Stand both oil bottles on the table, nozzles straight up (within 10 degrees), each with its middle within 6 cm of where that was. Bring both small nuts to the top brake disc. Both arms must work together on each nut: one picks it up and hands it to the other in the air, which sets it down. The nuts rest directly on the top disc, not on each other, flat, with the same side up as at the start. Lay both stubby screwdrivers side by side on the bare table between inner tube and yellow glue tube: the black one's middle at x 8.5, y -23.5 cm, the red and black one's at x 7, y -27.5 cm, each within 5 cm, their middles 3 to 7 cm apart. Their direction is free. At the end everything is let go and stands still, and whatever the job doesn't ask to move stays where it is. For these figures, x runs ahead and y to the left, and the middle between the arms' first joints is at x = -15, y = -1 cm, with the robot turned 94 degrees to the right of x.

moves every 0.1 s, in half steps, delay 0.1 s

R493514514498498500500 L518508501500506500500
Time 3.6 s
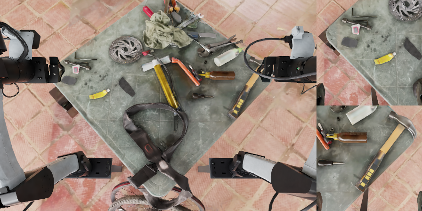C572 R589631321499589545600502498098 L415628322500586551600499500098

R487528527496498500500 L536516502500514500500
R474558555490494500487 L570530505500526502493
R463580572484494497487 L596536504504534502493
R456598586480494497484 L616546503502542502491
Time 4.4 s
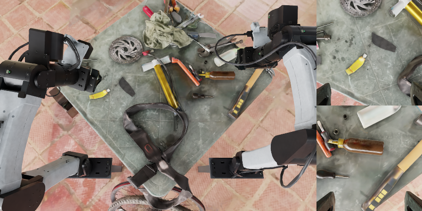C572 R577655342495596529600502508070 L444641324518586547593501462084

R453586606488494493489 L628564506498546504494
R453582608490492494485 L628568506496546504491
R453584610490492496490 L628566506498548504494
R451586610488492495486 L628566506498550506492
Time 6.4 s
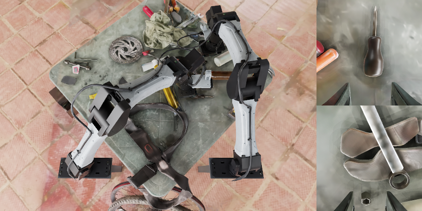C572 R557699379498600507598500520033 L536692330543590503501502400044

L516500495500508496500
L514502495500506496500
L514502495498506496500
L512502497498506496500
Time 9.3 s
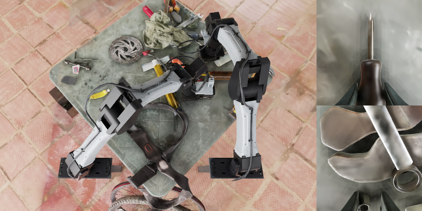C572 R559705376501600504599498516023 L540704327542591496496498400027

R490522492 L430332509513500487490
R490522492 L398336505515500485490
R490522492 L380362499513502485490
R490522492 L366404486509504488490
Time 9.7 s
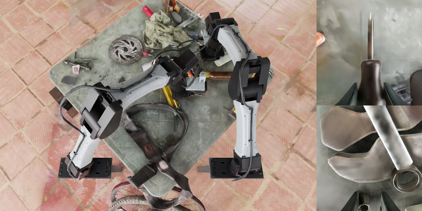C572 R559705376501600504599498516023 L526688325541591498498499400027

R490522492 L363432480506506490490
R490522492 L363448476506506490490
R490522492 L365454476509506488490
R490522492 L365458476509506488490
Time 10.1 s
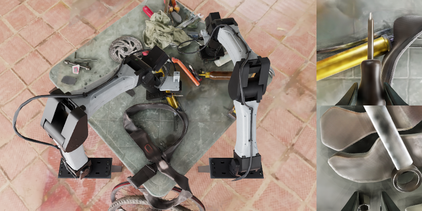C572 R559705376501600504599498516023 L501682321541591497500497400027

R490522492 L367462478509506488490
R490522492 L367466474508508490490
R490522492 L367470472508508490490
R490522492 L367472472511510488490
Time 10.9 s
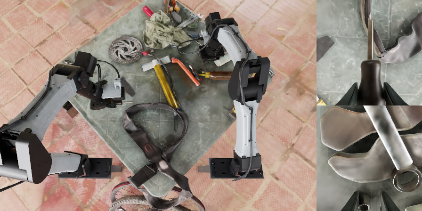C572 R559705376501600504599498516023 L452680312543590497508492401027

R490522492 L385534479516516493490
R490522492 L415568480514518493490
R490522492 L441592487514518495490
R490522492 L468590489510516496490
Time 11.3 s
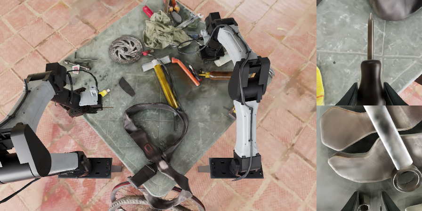C572 R559705376501600504599498516023 L433689309545589499507495400027

R490522492 L480570489506512496490
R490522492 L490544494506510496490
R490522492 L494530498506506498490
R490522492 L498512500506504498490
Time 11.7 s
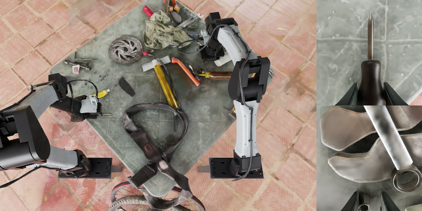C572 R559705376501600504599498516023 L430702307546589498503496400027

R490522492 L498500502504502498490
R490522492
R490522492
R490522492
R490522492
R490522492
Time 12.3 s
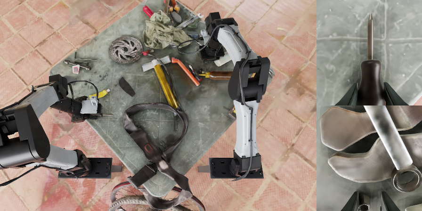C572 R559705376501600504599498516023 L430703307546589498502497400027

R490522492
R490522492
R490522492
R490522492
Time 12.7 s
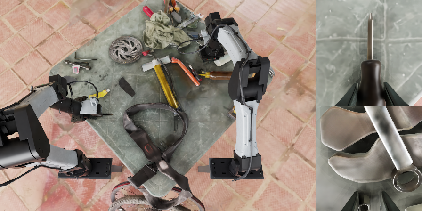C572 R559705376501600504599498516023 L430703307547588498501497400027

R490504502
R488486509
R487492511
R487498511
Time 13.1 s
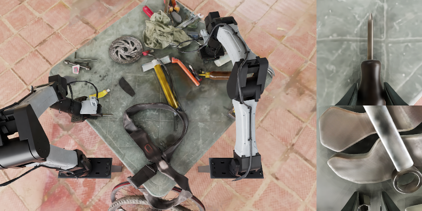C572 R558705376501600501599498516023 L430703307547588498501498400027

R490498508
R490498506
R490498508
R490498506
R490498508
R490498506
R490498506
R490498504
R492498504
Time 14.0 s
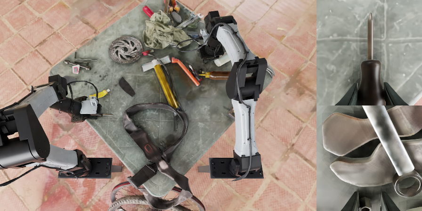C572 R558705376501600502599499516023 L430703307547588498501498400027

R496498502
hold
hold
hold
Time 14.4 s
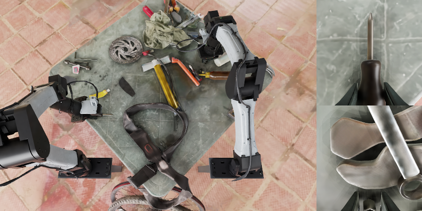C572 R557705377500600502599500516023 L430703307547588498501498400027

R502498500500500500477 L500498500502500500514
R500498500500500500477 L500498500500500500513
R502498500500500498490 L500498500500500500511
R502498500500500498490 L504496496
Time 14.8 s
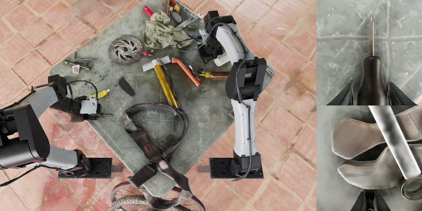C572 R557705377499600502599501516011 L430703308546589500501499400038

R502476504504500498490 L502476500
R502456508506500500490 L500456504
R476428493508518500490 L505416518506498496500
R451410478510534500490 L508384536514492493500
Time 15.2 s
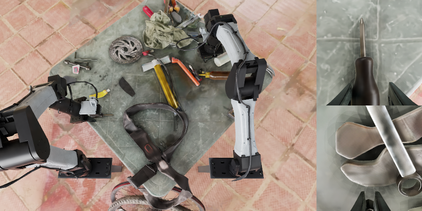C572 R556702378499600503599501516011 L430700305547588496501494400038

R418406446508558498490 L556396551521478477500
R399390425510576498490 L603418561526466463500
R394388415510590496490 L644438554520458449495
R400398411508600496490 L663448535509454438495
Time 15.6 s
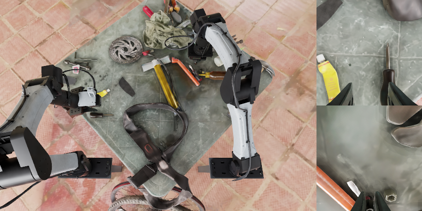C572 R544696371499600503600501498011 L434687313549586511507509401038

R414414418508602496490 L665452523497452432494
R423422423508600496490 L663456517489452429500
R446428446510584496490 L656464513481452431495
R461428466514568499490 L648474511477450435500
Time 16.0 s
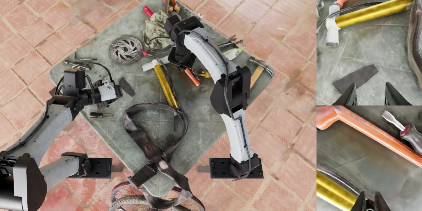C572 R523686353504600499589496454011 L463678325569560541530528409030

R486438493516546499490 L635484518475448439495
R506454502514530499490 L627496530477446443500
R514464507512518497490 L620510541476444449495
R516470505510510496490 L616514549482442451500
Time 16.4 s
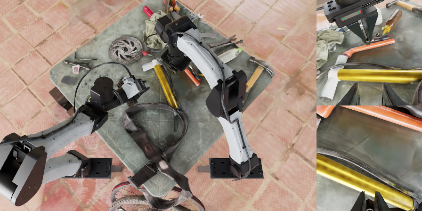C572 R518681350504600500577497436011 L491670328577531555552518417025

R516470505510506496490 L593530564488446459500
R516470505508504496490 L577538579493454468500
R514472503508504496490 L551536574493466482500
R510474502508502500490 L539522560494480490500
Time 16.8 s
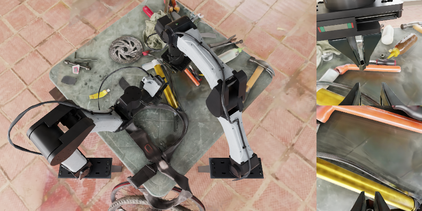C572 R519681350506600501575497434011 L507676336569519570570504429023

R506476502506500500490 L528494535498490490500
R506488498 L521488517500496492500
R504504500 L516492507
R500508502 L516494505
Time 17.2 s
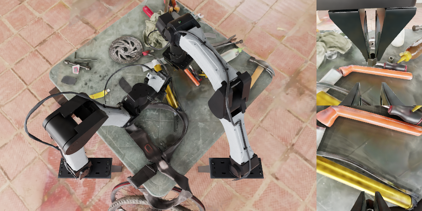C572 R520676350506600505575499433011 L510678341565519574575501434023

R500508500 L516494505
R498508500 L516494503
R498508500 L512496501
R498508500 L508500498
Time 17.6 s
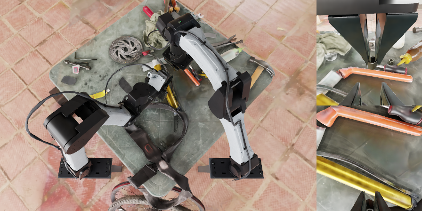C572 R520676350506600505575499433011 L511678342565518574575500434023

R500508502 L504500500
R500508500
R498508500
R498508500
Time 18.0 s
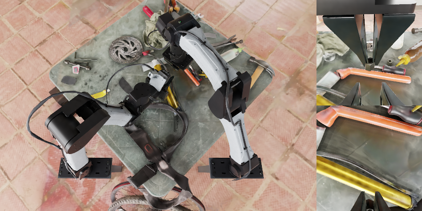C572 R520676350506600505575499433011 L512678342565518574575500434023

R500506500
R500506500
R498506500
R498506500
R500504500
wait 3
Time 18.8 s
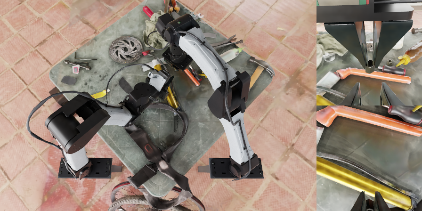C572 R520677350506600504575498434011 L512678342565518574575500434023

hold
L512504511
L521506519
L525508525500500500495
L521510523500500502495
L515510519498500502495
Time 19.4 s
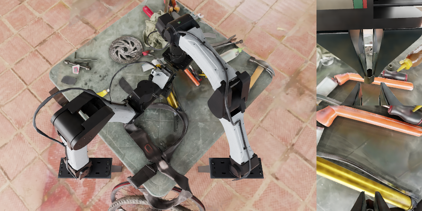C572 R520677350506600504575498434011 L515678345565516574575500434019

L511510515
L508508510
L506506508
L504502506
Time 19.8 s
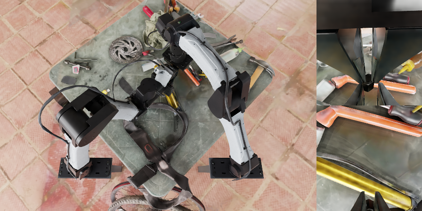C572 R520677351506600505575498434011 L517679347565517574575500434016

L502498504
L500498504
L500496504
L500496502
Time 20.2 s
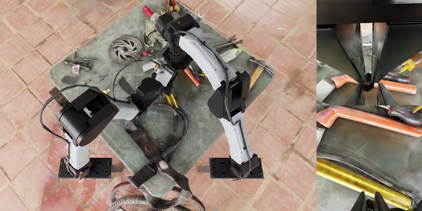C572 R520677351506600505575498434011 L517680348565518574575500434016

L500496502
L500496502500500500484
L500496502500500500484
L502494500502502498491
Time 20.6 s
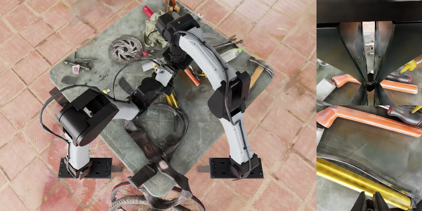C572 R520677351506600505575498434011 L517680348564518574576500435010

L502496498502502498491
L502496498500502500491
L502496498
L502496498
L502496498
L502496498
L502496498
L502496498
L502496498
L502496498
L502496498
L500496498
L500496498
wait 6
R500500500500502500515
R500500500500502500515
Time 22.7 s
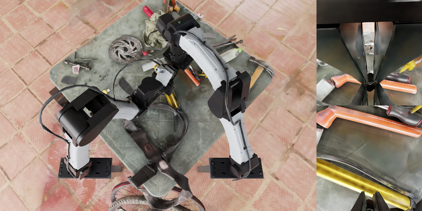C572 R521677350507600504575498433011 L517680348565519574575499434010

R498500500500500502511
R502500502 L496500504
R519496517 L480500493500494500491
R533492531500496498500 L465496482500494500491
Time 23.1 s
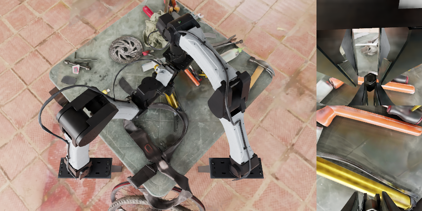C572 R520677350506600504575498434024 L518679348566518573574499433010

R564510545500470500500 L430504509494482504491
R596538556500448500500 L404522544486470507491
R620560547496426496507 L380540581479458511491
R624546538498410498508 L369548598477450511491
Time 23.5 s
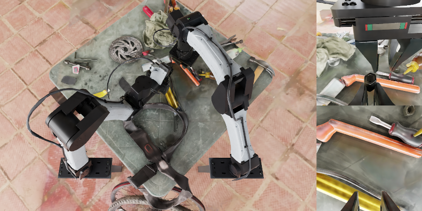C572 R529684357504600501582498443025 L510676350561520576578499438010

R609536533502408502507 L371542604478448509491
R597536532504412502500 L377526611482446507491
R567538521504436500500 L377524615482446505491
R542536510504458500500 L375532613482446507491
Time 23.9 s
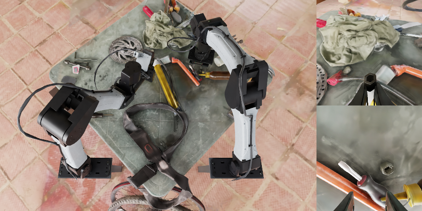C572 R546695363501600500597499477033 L490680366540533586591497458010

R518516503504476500500 L371546612478446509491
R510498500502486500500 L369560608475446511491
R510486504504492498500 L384572597477450511491
R510486506506496498500 L398582588482456509491
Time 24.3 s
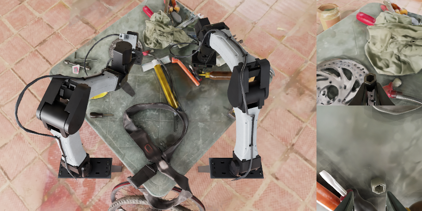C572 R548700363501600500600499490033 L472681384517542589598497482010

R510486506506498498500 L431592557486468507491
R510486506 L457598532490480506491
R510486504 L473580511492486506491
R508486504 L480560505492490506491
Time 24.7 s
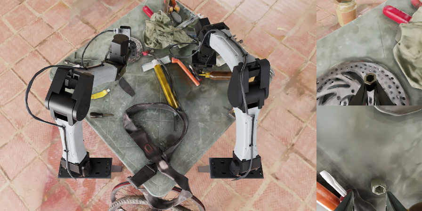C572 R548700363500600500600500492033 L464689393506546588600498494010

R508486504 L478542505494490506491
R506490502 L480538505494490506491
R504496502 L478542503494490506491
L478542503494490506491
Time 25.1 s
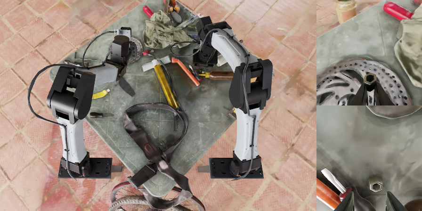C572 R549698364500600502600500492033 L464690393506546588600498495010

L480540501494492504491
L486526501496494504491
L492508502
hold
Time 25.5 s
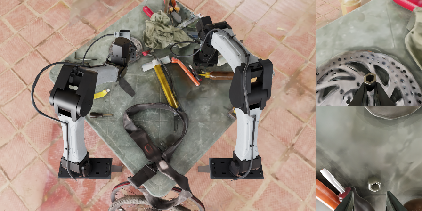C572 R549698364501600502600500492033 L462696394501549587600500498010

hold
hold
hold
R504512504500506500495 L500514506
R510520506500510500495 L499530512
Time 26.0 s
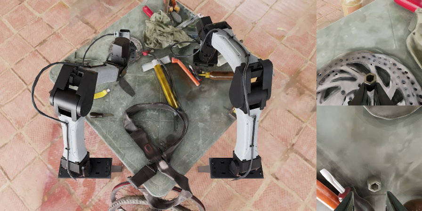C572 R550698364501600502600499492033 L461695394501549587600501499010

R512530507498514500493 L497540512
R514538503496516500500 L498542506
R510544498494512500500 L500530502
R506548492492508500500 L502520502
